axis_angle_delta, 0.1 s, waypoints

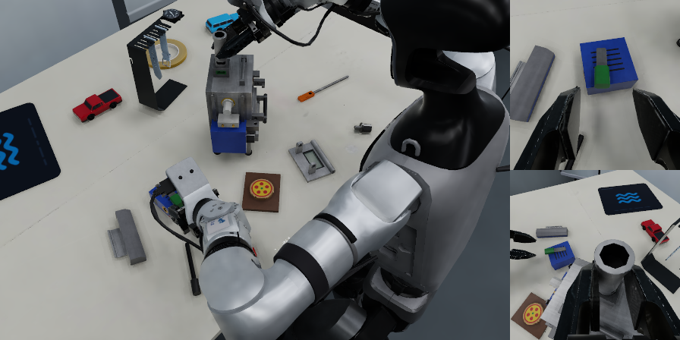R 395 -7 234, 40 77 -49, 89 -46 -1, 22. L 292 201 76, 77 -16 -62, -21 -98 0, 45. Camera -78 437 711, 40 -46 -79, -75 -66 0

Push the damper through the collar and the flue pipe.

right position: -0.1 0.1 -1.1; rotation: 0.02 -1.00 0.07 0.6; gripper: 0.0
left position: 0.0 0.0 0.0; rotation: 0.01 0.97 -0.24 0.2; gripper: 4.4
